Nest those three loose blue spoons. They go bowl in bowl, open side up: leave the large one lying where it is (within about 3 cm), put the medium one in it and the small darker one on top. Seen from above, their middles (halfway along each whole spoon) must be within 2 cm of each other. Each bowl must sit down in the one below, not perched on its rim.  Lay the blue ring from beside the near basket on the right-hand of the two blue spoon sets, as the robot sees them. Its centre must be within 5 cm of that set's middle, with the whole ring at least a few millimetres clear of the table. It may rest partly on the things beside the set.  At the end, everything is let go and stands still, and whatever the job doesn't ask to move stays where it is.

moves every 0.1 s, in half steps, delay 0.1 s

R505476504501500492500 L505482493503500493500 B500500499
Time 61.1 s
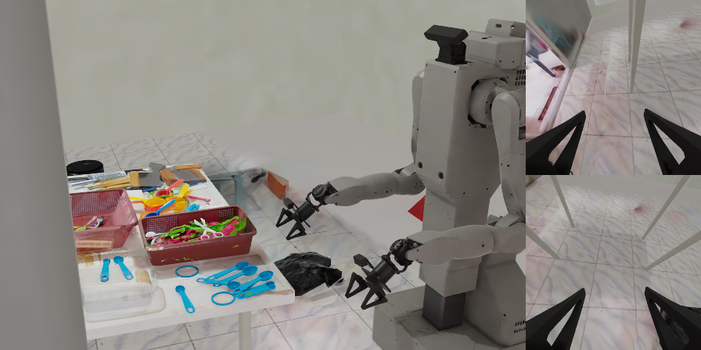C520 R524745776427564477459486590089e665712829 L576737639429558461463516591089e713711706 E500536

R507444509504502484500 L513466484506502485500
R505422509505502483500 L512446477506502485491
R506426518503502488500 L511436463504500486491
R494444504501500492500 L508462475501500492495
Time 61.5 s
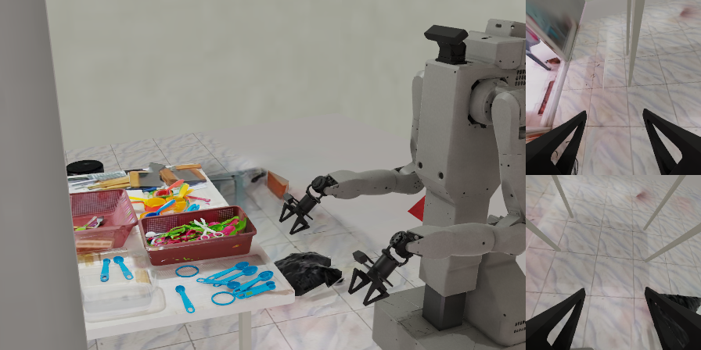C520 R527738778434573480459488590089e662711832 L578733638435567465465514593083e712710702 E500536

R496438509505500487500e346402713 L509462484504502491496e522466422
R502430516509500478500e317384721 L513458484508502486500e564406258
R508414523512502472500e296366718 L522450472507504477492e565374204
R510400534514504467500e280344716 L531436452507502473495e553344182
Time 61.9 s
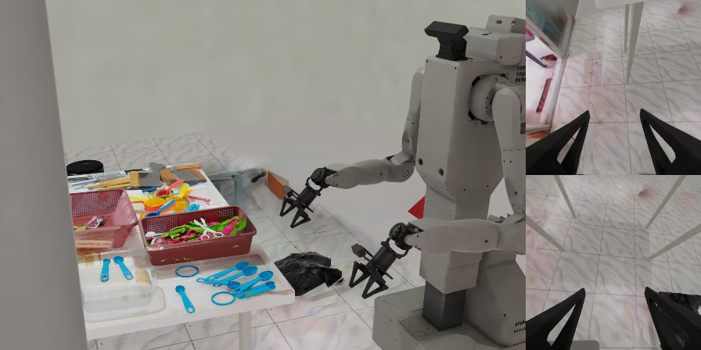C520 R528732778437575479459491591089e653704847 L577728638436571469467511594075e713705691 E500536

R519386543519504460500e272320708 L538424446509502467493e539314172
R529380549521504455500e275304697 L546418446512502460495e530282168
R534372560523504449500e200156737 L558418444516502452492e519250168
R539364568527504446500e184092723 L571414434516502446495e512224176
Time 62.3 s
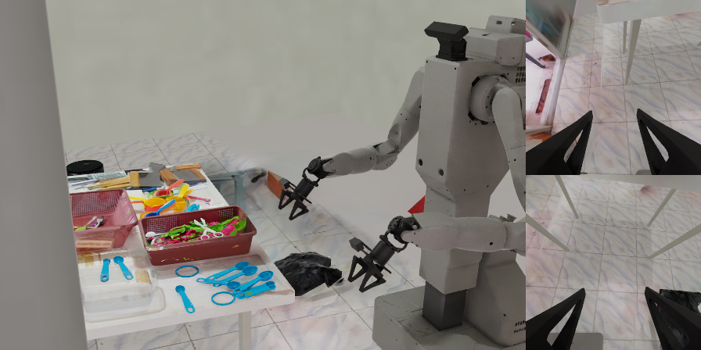C520 R527723775441578478458494591089e637695861 L575721636437572473469509595066e715697670 E500536

R539384583528508449500e217108701 L577426430513498449493e511234208
R536406610532514450500e254126684 L580438427509496452495e513248239
R535426634533520451500e288144671 L585452425508494456500e517262273
R529444653534524456500e317168658 L586464423506492459500e519282304
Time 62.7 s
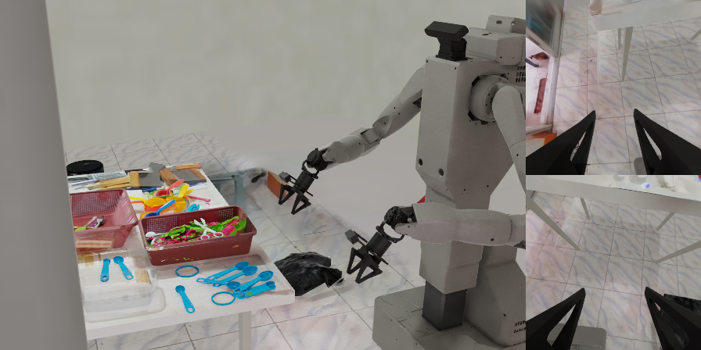C520 R528714765446579471450497587089e619682869 L574715638441577479474507596058e714684651 E500536

R524460662532526459500e347200644 L580474423503490467500e518310332
R523476663531528461500e373228629 L574484427501488472500e517336362
R517480663530530465500e396254615 L563486433498488478500e516362390
R511482656526530470500e414280603 L549482440497490486500e512388414
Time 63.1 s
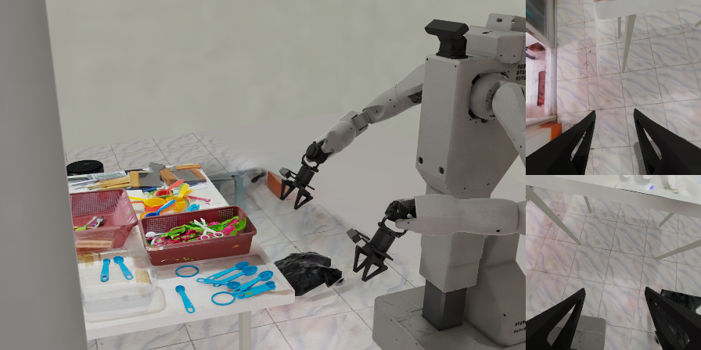C520 R530710766452584474448497586089e606665876 L579713635450584481475507597058e714666635 E500536

R506480648523530475500e430304590 L530478450495492491500e506418438
R507456639523528471500e441318579 L517458455498496490500e499440456
R510430628522526468500e437298569 L509444467505498489500
R509406612519524465500e433278557 L510440472508500486495
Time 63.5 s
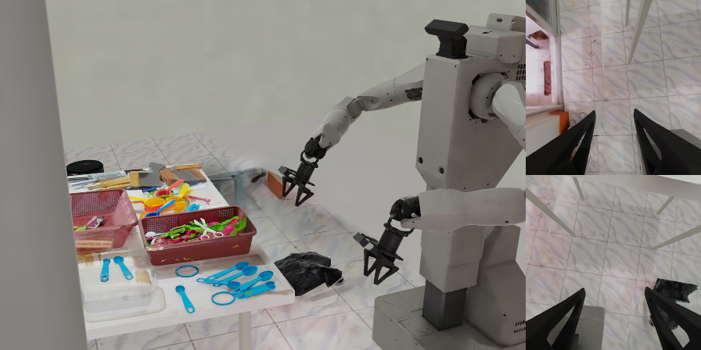C520 R532709775458589482452495588089e598650882 L585708629459589482473507596058e715651625 E500536

R514384601519522460500e431258545 L515446469506500485495e488436462
R518370596518520456500e436244540 L515448469505502483493e482396449
R517378594517520459500e445266538 L512458472503500488495e484404454
R512384592515520463500e456286538 L506458470501498492500e488418460
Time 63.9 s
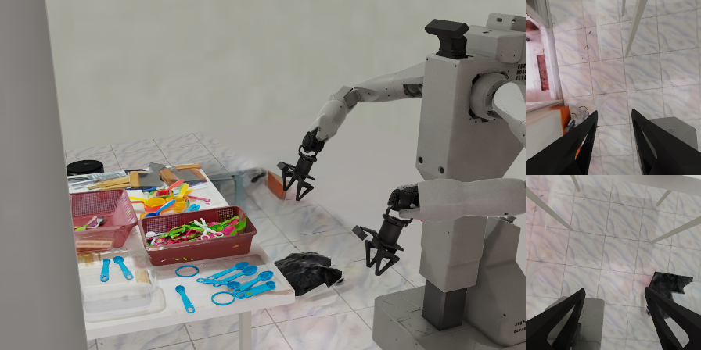C520 R533705777463592485453495588089e594640884 L587704628466593486475505597050e712644622 E500536

R513374594512516466500e469284543 L508446464505498489500e485400463
R508408584512520470500e470322531 L503472473498498499500e493422471
R513394583510516470500e482320534 L508462471502498494500e490416476
R510400576512520470500e485332526 L506466474e492416484
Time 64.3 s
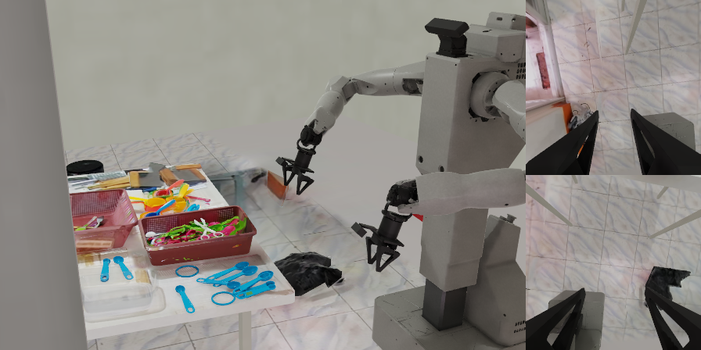C520 R534700779469594488453496588089e590629885 L587700626469594488476505597048e710634618 E500536

R510384574509514473500e494324530 L509450467504498491495e488406486
R508394564507514473500e497352523 L505450467502496494495e488406493
R504412552508516475500e495370511 L502460470e490418498
R502414542504508480500e505400513 L501450472500498494500
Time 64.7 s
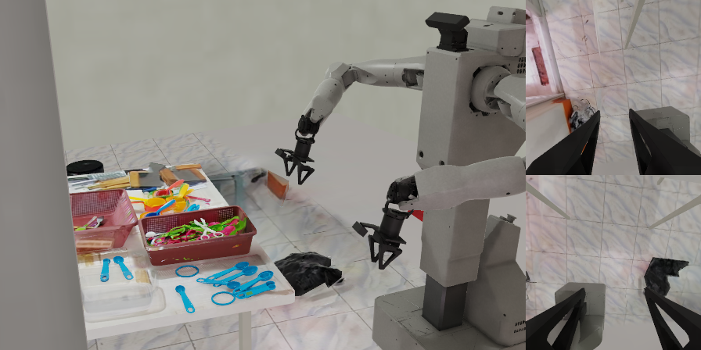C520 R536691785477597492457497590089e589615886 L589697624474596490476503597044e708622616 E500536

R499440523504504486500e502426501 L506466485503500493500
R496464505506506492500 L504480491
R509466504503500493500 L508472492503500493495e485426500
R512464492501496492500 L509478493503500493495e483424499
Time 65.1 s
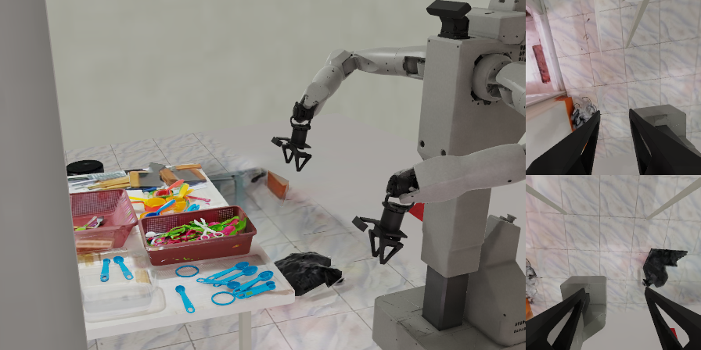C520 R535682791485599495461498592089e590602888 L589692621477597492476503597043e706612616 E500536

R502466490504502491500 L503476488
R507460499501498492500 L494448478502498496500
R506460496501498492500 L499458487
R506474496503502493500 L503478493
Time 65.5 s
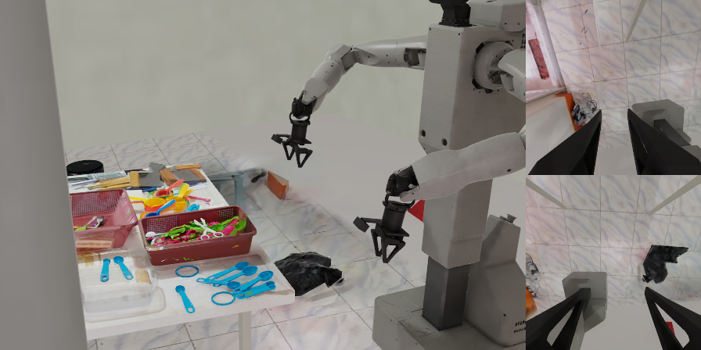C520 R536677791489599496460499592089e590596887 L590689620482598494476501597039e703602616 E500536

R505486493506504492500 L503490499e482438506
R509462495501498492500 L513480495504500491500e480430502
R506460492499498491500 L506470490501502492500
R500468494503502493500 L487460484
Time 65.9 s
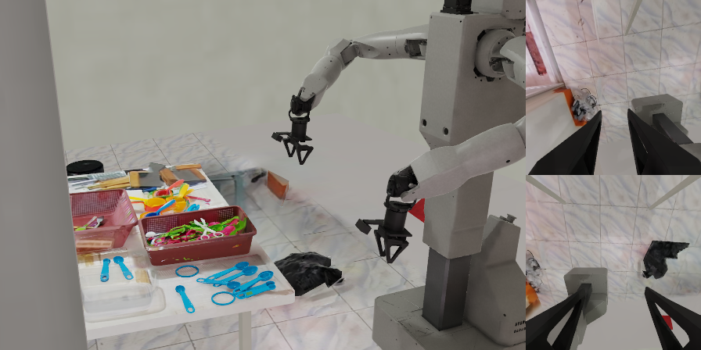C520 R538674792494600497461500592089e589590885 L593690620487599497477500597039e700593617 E500536

R507464503501500492500e500450489 L495458485502500496500
R510464496501498492500 L507472494505500493500
R506470492504502491500 L510486491
R506484492505502493500 L509494495
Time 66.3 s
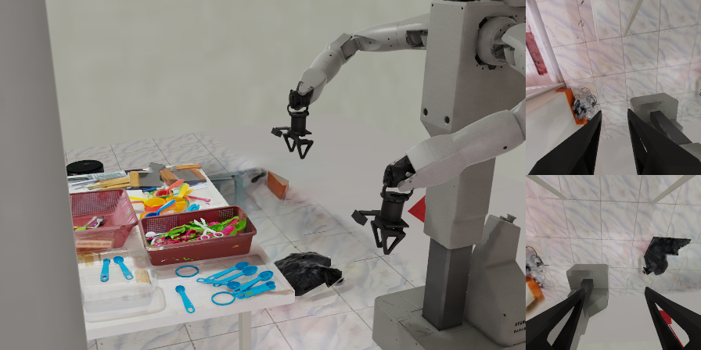C520 R538670793498600499462501592089e590584884 L590682617488599498477499597039e696584617 E500536

R501484487e491476485 L506496500
R503486488 L504494500
R498490488 L503498497e507502499
R497492492 L503504497e506508500
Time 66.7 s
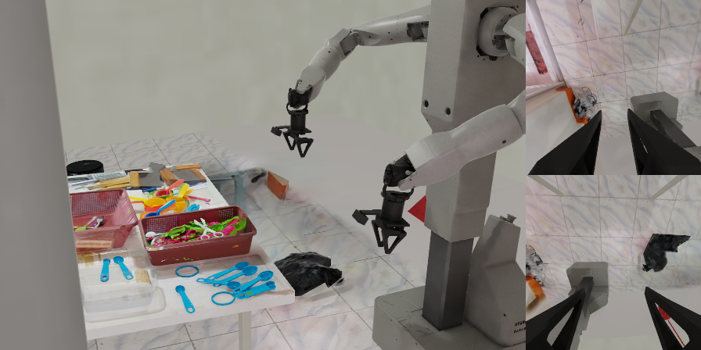C520 R539668793500600500462500593089e589580882 L591682618488599499477499597039e695580618 E500536

R498494490 L507508499
R499494493 L507506499
R500494496
R499494497 L499496497
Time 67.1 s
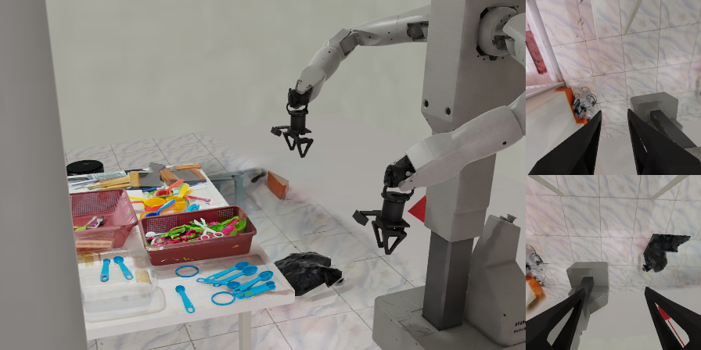C520 R539668793500600500462500593089e589580882 L592683618489599499477499597039e695581619 E500536

R499496497
hold
hold
hold
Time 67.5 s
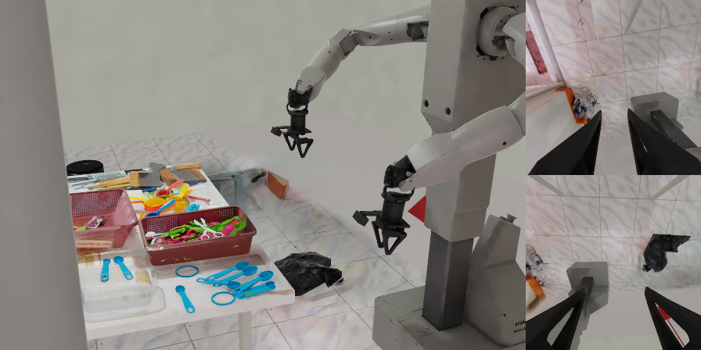C520 R539668792500600500462500593089e589580881 L591683618488599498477499597039e695581619 E502540

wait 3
E542594
E542594
E523549
E501507
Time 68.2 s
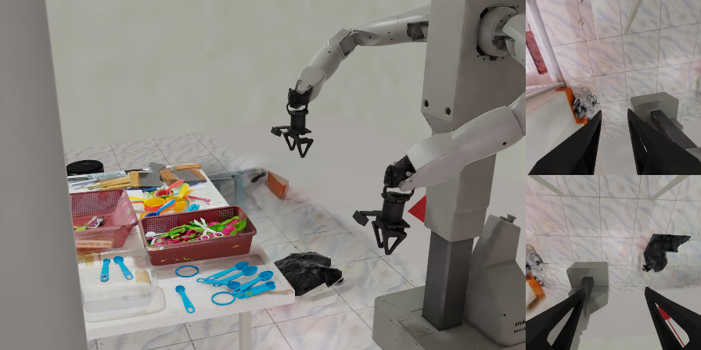C520 R539668792500600500462500593089e589580881 L591683618488599498477499597039e695581619 E509553

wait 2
B505498500
B509496500
B513494500
B517492500
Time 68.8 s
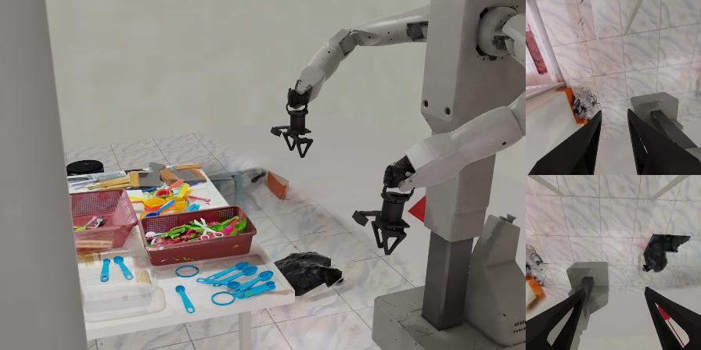C520 R538668792500600500462500593089e588580881 L591683618488599498477499597039e694581619 E509554

B518491500
B518491500
B518491500
B518491500
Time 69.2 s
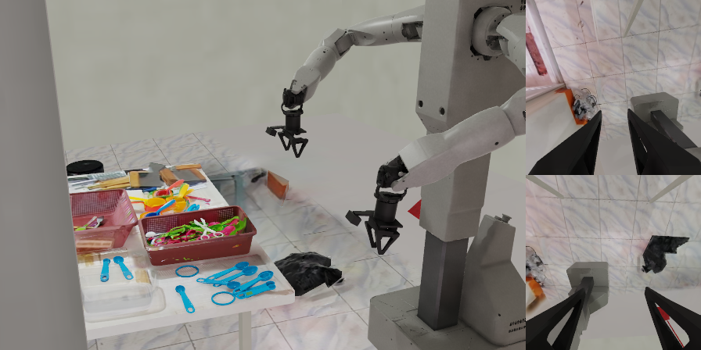C520 R533668793500600500462500593089e583580882 L585683618488599498477499597039e689581619 E509554

B518491500
B518491500
B518491500
B518491500
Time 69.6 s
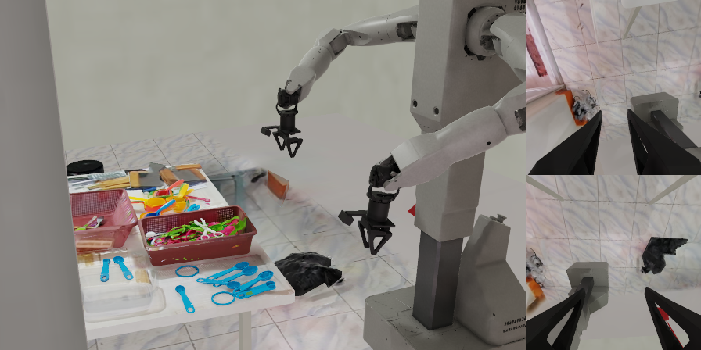C520 R528668793500600500462500593089e578580882 L581683619488599498477499597039e685581619 E509554

B519491500
B519491500
B519491500
B518491500
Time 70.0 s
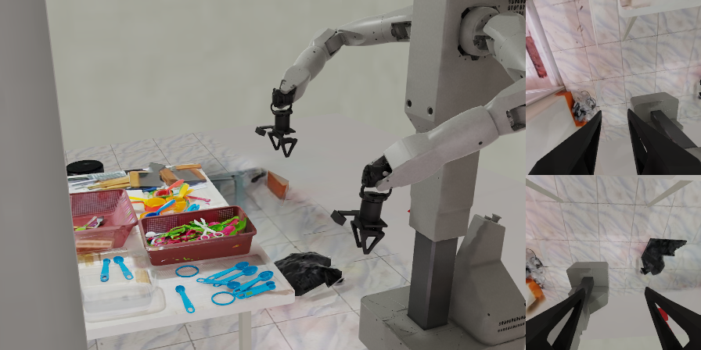C520 R523668793500600500462500593089e573580882 L576683619488599498477499597039e680581620 E509554

B518491500
B518491500
B518491500
B518491500
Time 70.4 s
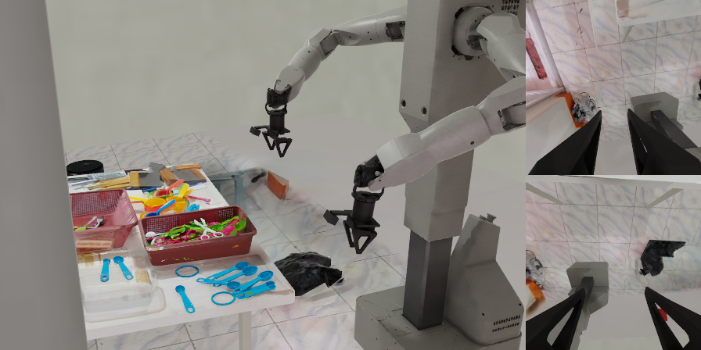C520 R518668793500600500462500593089e568580883 L571683619488599498477499597039e675581620 E509554

B518491500
B518491500
B518491500
B518491500
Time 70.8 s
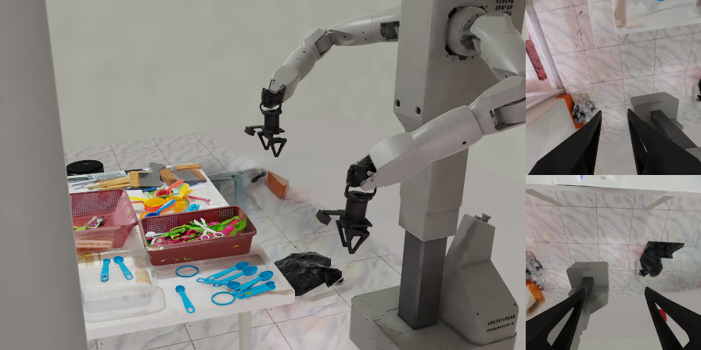C520 R513668794500600500462500593089e563580883 L566683619488599498477499597039e670581620 E509554

B518491500
B518491500
B518491500
B518491500
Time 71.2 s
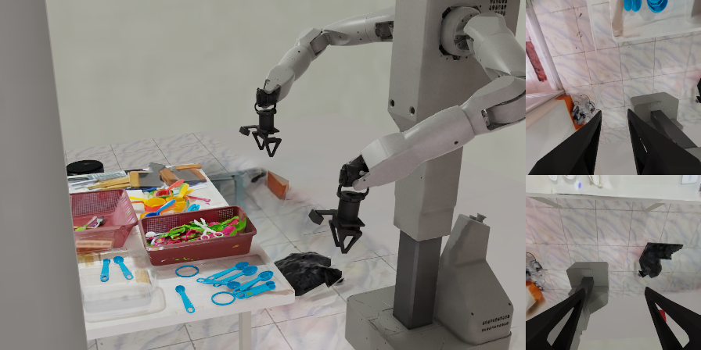C520 R508668794500600500462500593089e558580883 L561683620488599498477499597039e665581620 E509554

B519491500
B519491500
B519491500
B518491500
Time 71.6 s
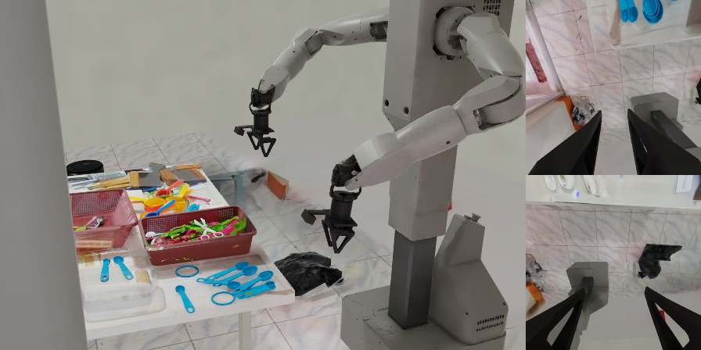C520 R503668794500600500462500593089e553580883 L556683620488599498477499597039e660581621 E509554

B518491500
B518491500
B518491500
B518491500
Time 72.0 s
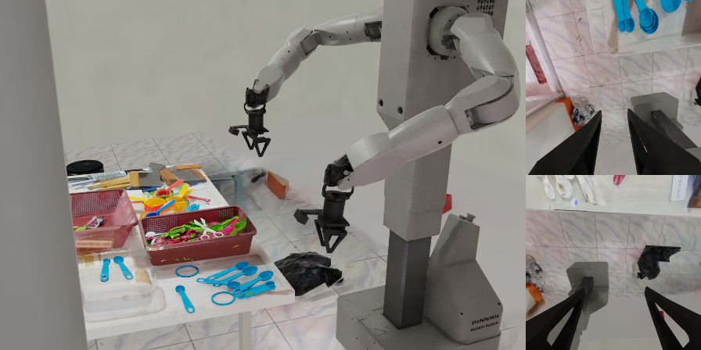C520 R498668795500600500462500593089e548580884 L551683620488599498477499597039e655581621 E509554

B518491500
B518491500
B518492500
B518492500
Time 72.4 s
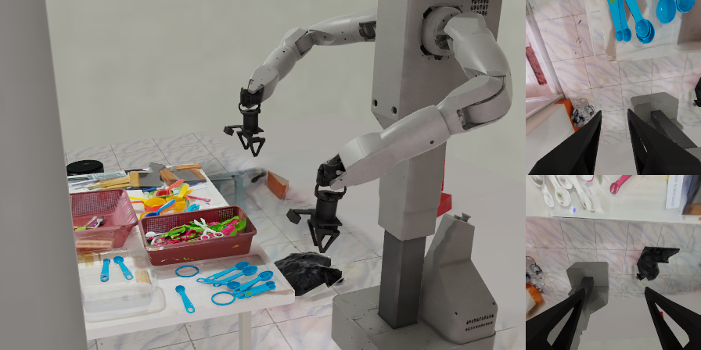C520 R493668795500600500462500593089e543580884 L546683621488599498477499597039e650581621 E509554

B518491500
B518491500
B518491500
B519491500
